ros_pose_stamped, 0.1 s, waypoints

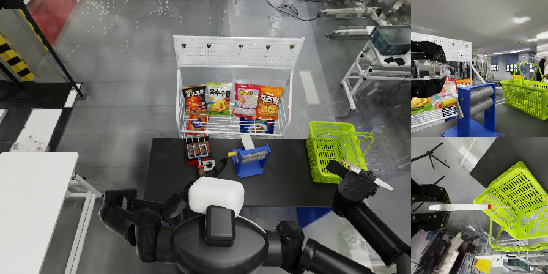R 286 -646 362, 38 -63 -68, 62 -38 69, 12. L 388 -42 285, 77 -64 1, 1 0 -100, 24. Camera -124 31 1322, 53 2 -85, 3 -100 -1
right_pose: {position: {x: 0.2862, y: -0.6462, z: 0.3617}, orientation: {x: 0.830, y: 0.390, z: 0.040, w: 0.396}}
right_gripper: {position: 0.0119}
left_pose: {position: {x: 0.3881, y: -0.0418, z: 0.2850}, orientation: {x: -0.297, y: 0.640, z: -0.642, w: 0.300}}
left_gripper: {position: 0.0235}

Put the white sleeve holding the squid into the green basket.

right_pose: {position: {x: 0.3166, y: -0.6466, z: 0.3357}, orientation: {x: 0.830, y: 0.390, z: 0.041, w: 0.397}}
right_gripper: {position: 0.0000}
left_pose: {position: {x: 0.3882, y: -0.0417, z: 0.2850}, orientation: {x: -0.299, y: 0.637, z: -0.644, w: 0.300}}
left_gripper: {position: 0.0236}
